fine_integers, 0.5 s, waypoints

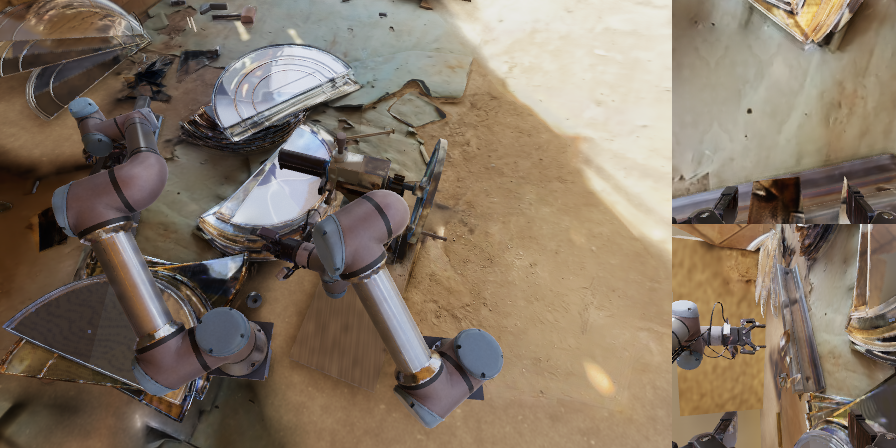R 331 315 328, 33 92 -23, -8 -21 -97, 88. L 621 882 255, -1 0 -100, -100 6 1, 85. Camera -185 34 1357, 50 2 -87, 8 -100 2
33062,31481,32802,-17809,3166,-2426,8760,62139,88199,25487,21492,-22873,-89,8532

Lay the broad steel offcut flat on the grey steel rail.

33071,31485,32796,-17816,3164,-2425,8739,61954,87422,26740,21532,-22884,-86,8585
